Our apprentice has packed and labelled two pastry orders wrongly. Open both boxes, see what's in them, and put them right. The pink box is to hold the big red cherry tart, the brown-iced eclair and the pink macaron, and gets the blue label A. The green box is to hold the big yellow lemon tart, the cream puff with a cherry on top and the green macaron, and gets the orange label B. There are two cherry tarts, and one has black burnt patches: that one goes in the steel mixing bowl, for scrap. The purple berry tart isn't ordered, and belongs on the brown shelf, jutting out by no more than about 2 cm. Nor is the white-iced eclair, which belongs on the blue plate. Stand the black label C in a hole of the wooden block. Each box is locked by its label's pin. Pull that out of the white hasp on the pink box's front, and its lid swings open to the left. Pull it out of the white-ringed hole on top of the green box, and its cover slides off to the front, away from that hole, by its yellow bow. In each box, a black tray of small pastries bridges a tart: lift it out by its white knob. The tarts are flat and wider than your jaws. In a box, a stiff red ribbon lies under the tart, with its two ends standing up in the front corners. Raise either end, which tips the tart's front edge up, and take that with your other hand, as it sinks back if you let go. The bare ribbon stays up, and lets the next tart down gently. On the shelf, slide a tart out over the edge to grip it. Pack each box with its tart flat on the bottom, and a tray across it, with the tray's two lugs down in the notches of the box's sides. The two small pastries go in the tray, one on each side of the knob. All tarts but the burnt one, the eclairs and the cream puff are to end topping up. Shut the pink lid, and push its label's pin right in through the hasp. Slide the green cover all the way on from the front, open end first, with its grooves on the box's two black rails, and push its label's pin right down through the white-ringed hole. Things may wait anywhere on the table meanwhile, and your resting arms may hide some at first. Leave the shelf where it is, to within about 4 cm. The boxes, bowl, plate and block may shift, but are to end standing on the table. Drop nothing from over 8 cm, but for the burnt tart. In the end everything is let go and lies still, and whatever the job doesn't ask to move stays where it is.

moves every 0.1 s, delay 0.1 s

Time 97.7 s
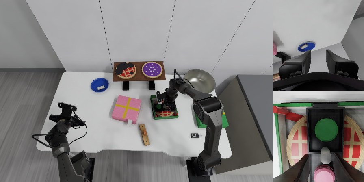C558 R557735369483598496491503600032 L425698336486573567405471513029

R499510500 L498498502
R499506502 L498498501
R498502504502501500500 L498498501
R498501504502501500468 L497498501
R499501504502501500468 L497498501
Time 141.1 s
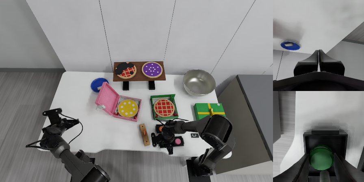C558 R554744312502600498490502599033 L417700329483578560404499474000

R497500504501501501495
R497500503501501502506
R497500503
R497500503
R498500503
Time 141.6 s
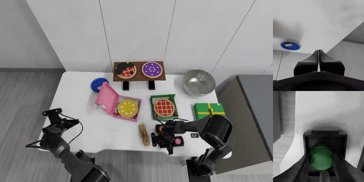C558 R554744312502600498490502600033 L417700329483578560404499474000

R498500503
R498500503
R498500503
R498500503
R498500503
R498500502
R498500502
R498500501
R498500501
R498500501
R498500501
R498500501
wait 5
R500485500
R501470499
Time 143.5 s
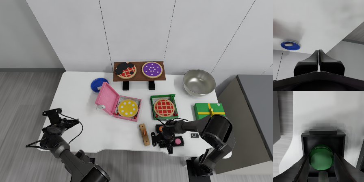C558 R553743313500600499491501600033 L417700329483578560404499474000

R506463502499507501500
R513464504496514500500
R524473510495519499500
R531479513494521499500
R537489515494519497500
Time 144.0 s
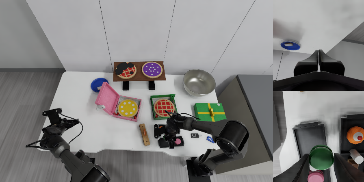C558 R557732319495600501510499600033 L417700329483578560404499474000

R539495514494516496500
R540499514495514495500
R527499506496508496500
R527501508496507497500
R532503511497508497500
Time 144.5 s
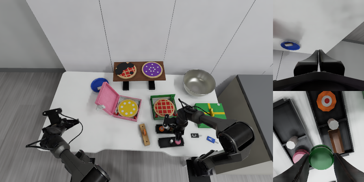C558 R570731326496600500530501595033 L417700329483578560404499474000

R538505516498511497500
R528503512498507497500
R528504512498507497500
R531506514499508498500
R535508515499509498500
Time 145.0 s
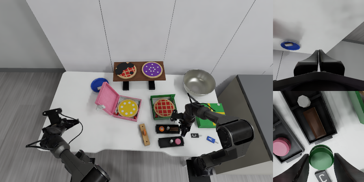C558 R583734333498600500544501590033 L417700329483578560404499474000

R526505510499506498500
R517511503497503498500
R512516498496502499500
R509515496496501499500
R505515494497501499500
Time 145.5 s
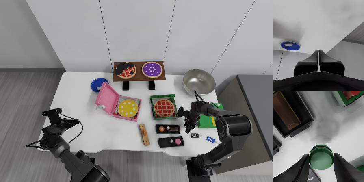C558 R590739337499600501551500586033 L417700329483578560404499474000

R502514491496501499500
R501512491496501499500
R501510491496500499500
R501510491496500499500
R501510491496500499500
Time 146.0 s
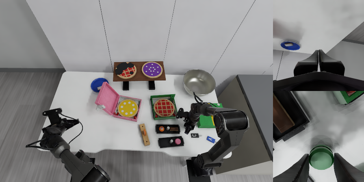C558 R590743337499600501551499586033 L417700329483578560404499474000

R501507491496500499500
R500503494497500499500
R499500496497499499500
R499500496497499499500
R499500495497499499514
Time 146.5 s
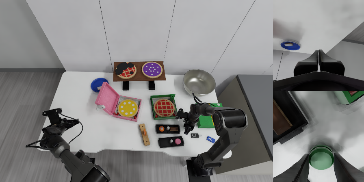C558 R590745337499600501551499586036 L417700329483578560404499474000

R499500495497499499513
R500500495497499499507
R500500495497500499500
R500500495497500499500
R500500495497499499500
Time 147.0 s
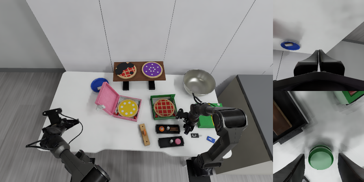C558 R590745338499600502551499586045 L417700329483578560404499474000

R499499495497499499500
R499499495497499499500
R499499495497499500500
R499499495497499500500
R499500495497500499500
R499500494497500499500
R499499495497500500500
R500499494497499499500
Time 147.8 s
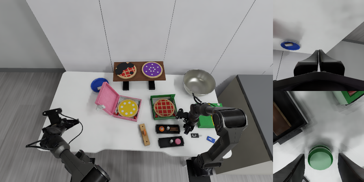C558 R590745338499600502551499586045 L417700329483578560404499474000

R499499494497499499500
R499500494496500500500
R500500494496500500500
R499499494497500499500
R499499494497499499500
R499499494497500500500
R498484493496500500500
R495468491496500500500
R486466490496493500500
R478472486495486500500
R471483485495480500495
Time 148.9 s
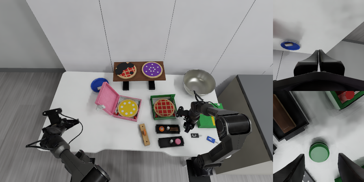C558 R586736338499600503543498590045 L417700329483578560404499474000

R468489485495478500495
R468494485495479499492
R472496485495481499494
R478498486495484499500
R483499487495486498500
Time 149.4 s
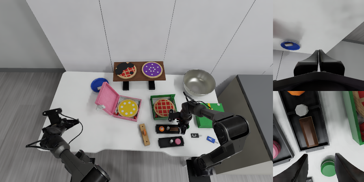C558 R575734336498600502519498598036 L417700329483578560404499474000

R486500488495488498500
R489499488495490497500
R491499489495491497500
R493499489496492497500
R494499490496492497500
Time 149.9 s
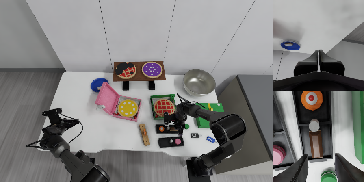C558 R569735335498600502505498600036 L417700329483578560404499474000

R497499493497496497500
R500500496498499498500
R502500496497500498500
R502499496497500498500
R502499495497500498500
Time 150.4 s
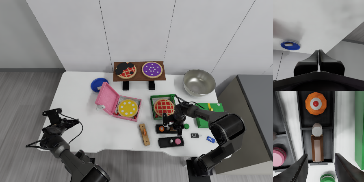C558 R568735335498600502503498600036 L417700329483578560404499474000

R502499495497500498500
R502499495497500498500
R502499494497500498500
R502499494497500498500
R502499495497500498500
R502499494497499498500
R502499494497499498500
R502499495497500498500
R502499494497500498500
R502499494497500498500
R502499494497499498500
R502499494497498498500
R503499494497498498500
R503499494497498498500
R503499494497498498500
R503499494497499498500
R503499494497499498500
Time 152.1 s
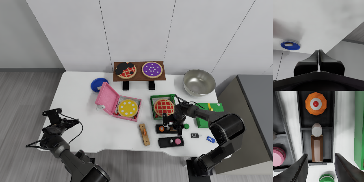C558 R568735335498600502502498600036 L417700329483578560404499474000

R503499494497499498500
R503499494497499498500
R503499493497499498500
R503499494497500498500
R502499495
R502499495
R502499495
R502499495
R502499495
R502499495
R501499497
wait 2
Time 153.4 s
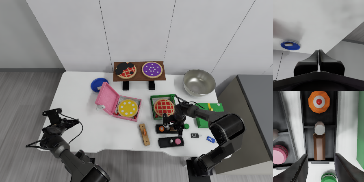C558 R569735334499600500501500600036 L417700329483578560404499474000

hold
R501508498
R501517497
R501517498
R500517499
R500516500
R500513499
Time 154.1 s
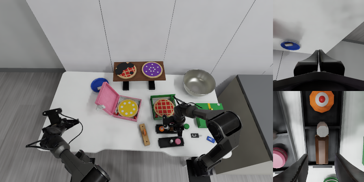C558 R569739333500600499502501600036 L417700329483578560404499474000

R500513499
R500512499
R501510498
R501510498
R501510498
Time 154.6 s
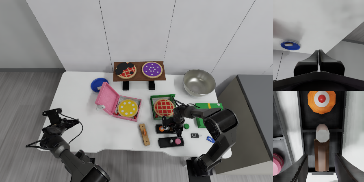C558 R569743333500600499502501600036 L417700329483578560404499474000

R500510499
R500506500
R499502502
R499501501500499500495
R499501501501499500495
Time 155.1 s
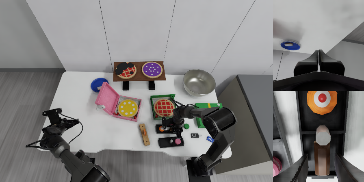C558 R569744334500600499501501600033 L417700329483578560404499474000

R499502502501500500492
R499502502501500500492
R499502501501500501492
R499501501501500501492
R499501501500500501492
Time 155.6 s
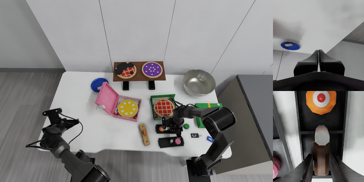C558 R569744334500600499502501600021 L417700329483578560404499474000

R499501500500500500492
R498501501501500501495
R498501501501500501495
R498502501501500501506
R499501501
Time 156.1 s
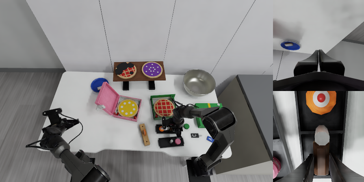C558 R569744334500600499501501600020 L417700329483578560404499474000

R499501501
hold
R498501501
R498501501
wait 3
R499487500
R499473500
R494465488
R490465474499500499500
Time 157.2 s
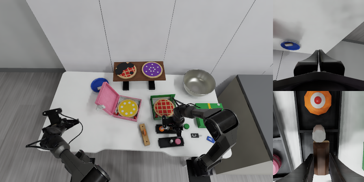C558 R569738334499600502500498600020 L417700329483578560404499474000

R482476465498499499500
R478487462498498499500
R478494463498497500500
R485496472
R488501476498499499500
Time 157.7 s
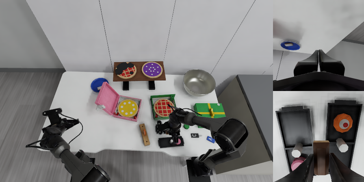C558 R559732322499600502495498600020 L417700329483578560404499474000

R490505478498499499500
R491507479498499499500
R492508483498499499500
R493508486
R494507489499500500500
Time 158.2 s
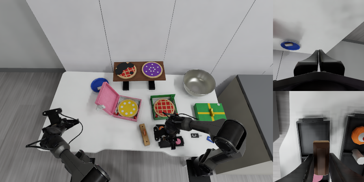C558 R555734315500600500492500600020 L417700329483578560404499474000

R495506490
R496506490499500500500
R497505491
R498502495499499500500
R499500499
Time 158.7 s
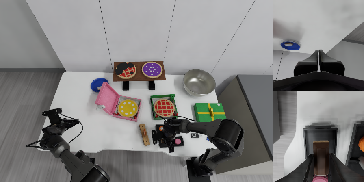C558 R553736313500600500491500600020 L417700329483578560404499474000

hold
hold
hold
hold
hold
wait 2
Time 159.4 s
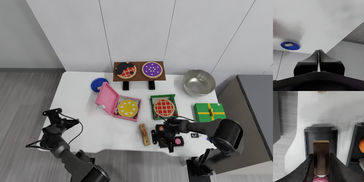C558 R553736313500600499491501600020 L417700329483578560404499474000

hold
R502508499500500498500
R503514499501500497500
R504517499501500496500
R504516499501500497500
R504514499
R504511499
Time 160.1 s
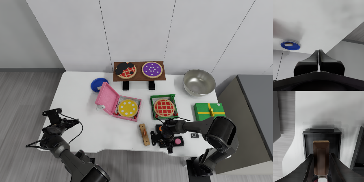C558 R553741312503600499491501600020 L417700329483578560404499474000

R504510499
R504510499
R504510498
R503506499
R501502500
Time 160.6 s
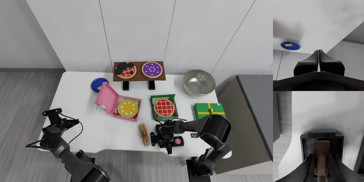C558 R553744312503600499491501600020 L417700329483578560404499474000

R502500500500500499514
R502500501500500500513
R501500501501500500507
hold
hold
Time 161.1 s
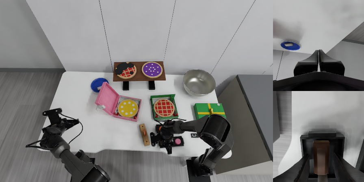C558 R553744312503600499492501600032 L417700329483578560404499474000

hold
R502500501
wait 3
R501484499
R501468499
R509465505498507501500
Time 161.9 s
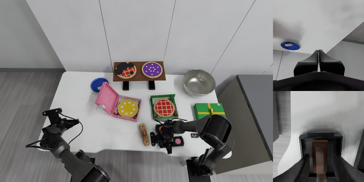C558 R553739313502600501492499600032 L417700329483578560404499474000

R518471509496515500500
R527481515495521500506
R531485518495523500506
R533490521497520500508
R534493522498516500505
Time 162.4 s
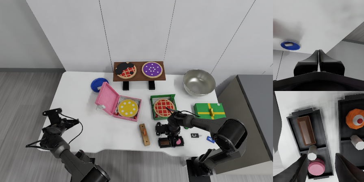C558 R563733320502600496518503598040 L417700329483578560404499474000

R535495523499514500500
R523496515499509500500
R523498516500508500505
R527500519501509500505
R532502523502510500500
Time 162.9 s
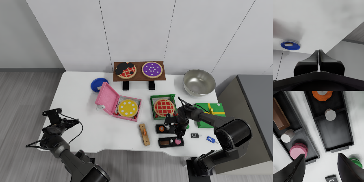C558 R575732327501600496535503594046 L417700329483578560404499474000

R525502519502507500500
R522503518502506500500
R520503517502505501500
R519503516502505501500
R516502514502504501500
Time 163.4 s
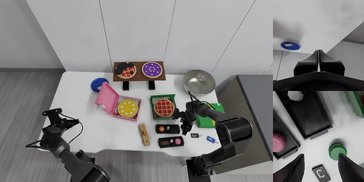C558 R585733334501600497545502589046 L417700329483578560404499474000

R512502512502503500500
R510502510502502500500
R509502508502502500500
R509501508
R508501508501502500500
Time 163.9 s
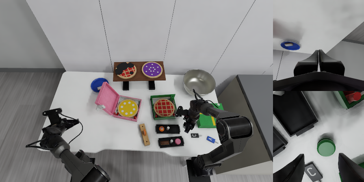C558 R589734336500600499549501587046 L417700329483578560404499474000

R506501507
R503500504
R500499501500500501500
hold
hold
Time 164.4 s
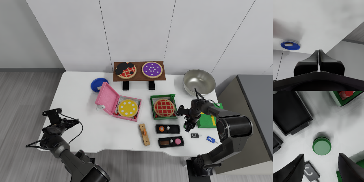C558 R590734337500600499550501586046 L417700329483578560404499474000

hold
hold
hold
hold
hold
